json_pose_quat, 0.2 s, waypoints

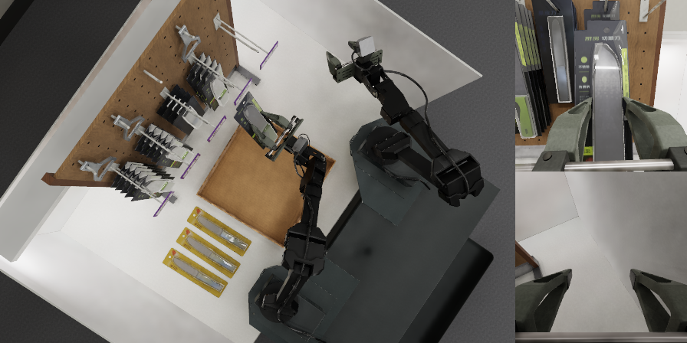R 288 -433 272, 75 -35 -56, -48 -87 -9, 68. L 360 -116 306, 98 -1 18, -1 -100 2, 38. Camera 251 54 1436, 3 -4 -100, -82 -57 0
{"right": {"position": [0.288, -0.433, 0.272], "rotation": [0.077, 0.850, -0.239, 0.462], "gripper": 0.068}, "left": {"position": [0.360, -0.116, 0.306], "rotation": [0.009, 0.642, 0.003, 0.767], "gripper": 0.038}}

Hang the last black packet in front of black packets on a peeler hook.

{"right": {"rotation": [0.076, 0.850, -0.239, 0.463], "gripper": 0.069}, "left": {"position": [0.377, -0.116, 0.322], "rotation": [0.006, 0.590, -0.007, 0.808], "gripper": 0.000}}
